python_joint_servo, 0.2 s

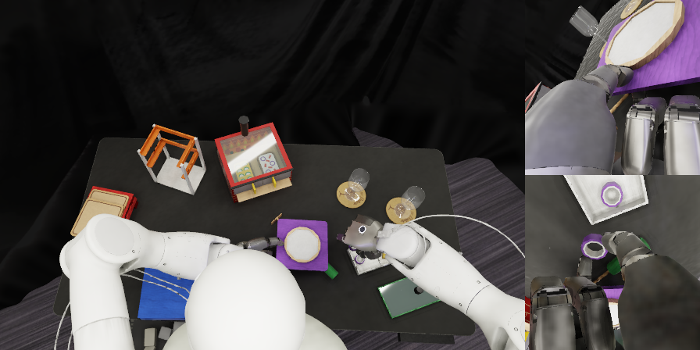R joints 95 -70 -30 103 -131 0 18, 401 -254 82, 10 -9 -99, -72 -69 -1, 23, tips -47 -82 197, -46 -113 196, -28 -76 99, -8 -78 93, 10 -84 81. L joints 90 -22 -46 95 60 -9 8, 407 -51 76, 25 -97 -7, -4 6 -100, 4, tips -37 93 193, -37 104 193, -19 77 101, 2 79 94, 20 86 84. Camera 63 -15 1165, 46 2 -89, 4 -100 -1
right.servo_j([1.661, -1.227, -0.518, 1.796, -2.290, -0.003, 0.307])
right.gripper.move(0.023)
right.move_thumb(-0.047, -0.082, 0.197)
right.move_index(-0.046, -0.113, 0.196)
right.move_middle(-0.028, -0.076, 0.099)
right.move_ring(-0.008, -0.078, 0.093)
right.move_little(0.010, -0.084, 0.081)
left.servo_j([1.574, -0.377, -0.803, 1.653, 1.048, -0.158, 0.141])
left.gripper.move(0.004)
left.move_thumb(-0.037, 0.093, 0.193)
left.move_index(-0.037, 0.104, 0.193)
left.move_middle(-0.019, 0.077, 0.101)
left.move_ring(0.002, 0.079, 0.094)
left.move_little(0.020, 0.086, 0.084)

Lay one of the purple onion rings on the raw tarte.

right.servo_j([1.696, -1.159, -0.480, 1.944, -2.132, 0.233, 0.038])
right.gripper.move(0.000)
left.servo_j([1.577, -0.378, -0.800, 1.649, 1.058, -0.156, 0.122])
left.gripper.move(0.000)
left.move_thumb(-0.038, 0.092, 0.193)
left.move_index(-0.037, 0.105, 0.193)
